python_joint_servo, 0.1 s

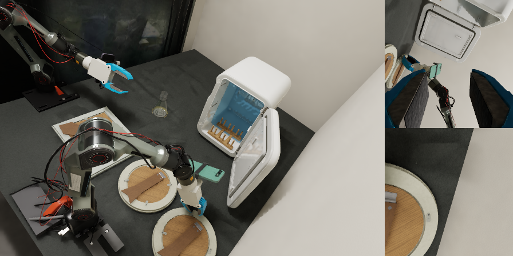R joints -31 93 -53 -5 29 89, 368 -495 40, 33 -28 -90, 50 -76 42, 25. L joints 52 64 -20 51 -53 -15, 277 60 227, 54 -84 -1, 36 22 91, 49. Camera -44 -707 863, 52 50 -69, 83 -50 27
right.servo_j([-0.541, 1.616, -0.920, -0.091, 0.508, 1.560])
right.gripper.move(0.025)
left.servo_j([0.909, 1.123, -0.350, 0.886, -0.918, -0.261])
left.gripper.move(0.049)

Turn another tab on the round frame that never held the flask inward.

right.servo_j([-0.602, 1.591, -0.882, 0.036, 0.518, 1.320])
